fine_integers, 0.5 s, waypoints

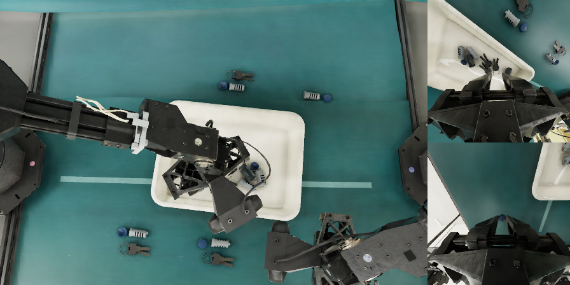R -174 -191 54, 0 0 -100, 99 -12 0, 19. L -22 25 62, 0 3 -100, -49 87 2, 27. Camera -179 -3 797, 29 2 -96, 2 -100 -2
-17443,-19069,5414,23476,20853,26,1880,-2235,2458,6180,-7878,30294,439,2716

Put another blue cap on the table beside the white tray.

-17336,-19191,4959,23390,20778,-12,1241,-2146,2351,6342,-7979,30285,326,2774
